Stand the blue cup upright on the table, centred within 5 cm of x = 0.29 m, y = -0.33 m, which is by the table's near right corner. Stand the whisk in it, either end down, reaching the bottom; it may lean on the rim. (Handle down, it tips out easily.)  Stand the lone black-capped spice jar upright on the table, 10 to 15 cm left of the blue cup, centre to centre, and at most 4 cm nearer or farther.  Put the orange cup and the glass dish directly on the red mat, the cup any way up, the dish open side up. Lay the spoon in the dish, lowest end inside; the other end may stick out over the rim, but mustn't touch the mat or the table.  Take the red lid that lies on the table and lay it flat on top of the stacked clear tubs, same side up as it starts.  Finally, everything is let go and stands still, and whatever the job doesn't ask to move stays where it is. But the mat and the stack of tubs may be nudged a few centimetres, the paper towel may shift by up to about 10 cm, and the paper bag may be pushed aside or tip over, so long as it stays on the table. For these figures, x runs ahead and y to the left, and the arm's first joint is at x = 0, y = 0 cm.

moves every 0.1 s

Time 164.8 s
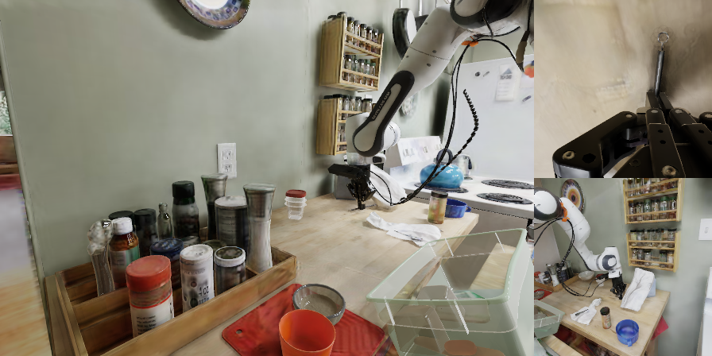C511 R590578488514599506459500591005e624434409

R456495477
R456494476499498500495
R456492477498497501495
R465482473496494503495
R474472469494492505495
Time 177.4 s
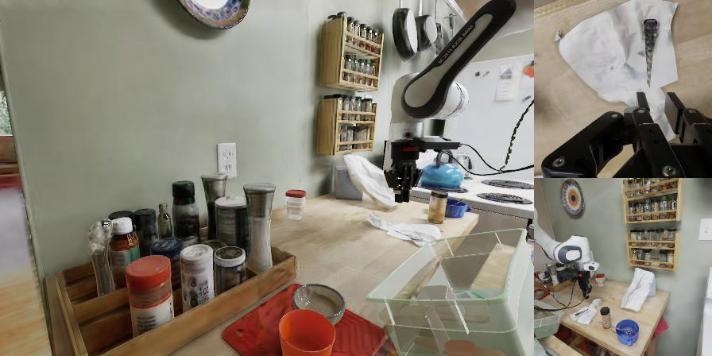C511 R600555435501600492408497462024e653417363

R497505486507497500500
R498503489506498500500
R499504492506498501500
R500505493506498501500
R501507493506498501500
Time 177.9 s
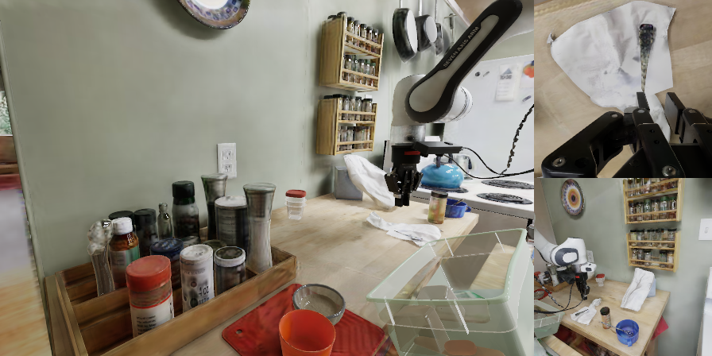C511 R598557432500600495409498459024e653417363

R500508493506497500500
R500506494505498500500
R500505495504499500500
R500503496504500501500
R500503497504500501500
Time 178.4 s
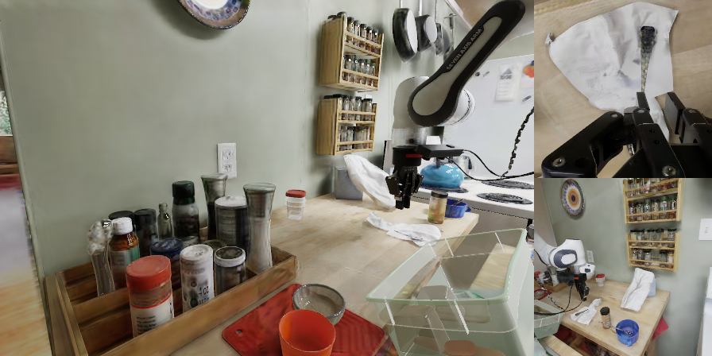C511 R598559431501600497410499457024e653417362

R500502497504500501500
R500502496503500500500
R500502496503500500500
R500502496503500500500
R500502496503500500500
R500502496503500500500
R500502496503500500500
R500501497503500501500
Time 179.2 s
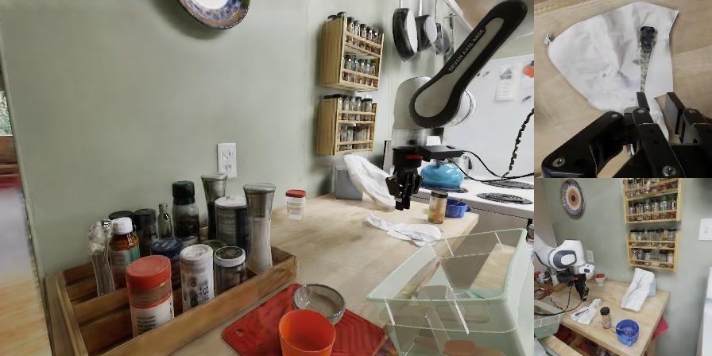C511 R598559431501600498410500457024e653417362

R501500498
R501499499
R502498501
R502497501
R502497501
R502497501
R502497501
R502505501
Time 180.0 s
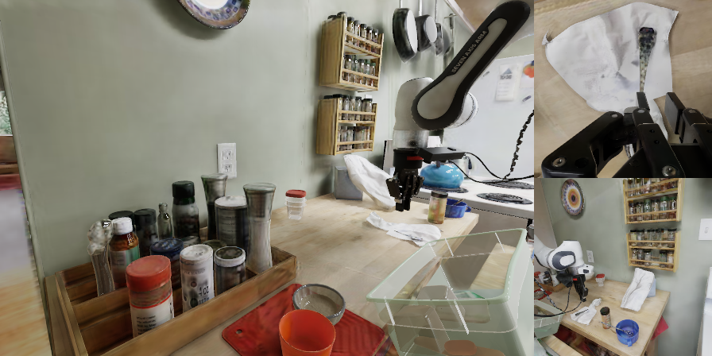C511 R598560430500600499410500457024e653417363

R502513500
R502524499500501500500
R502532499
R501533500499502499500
R501532501
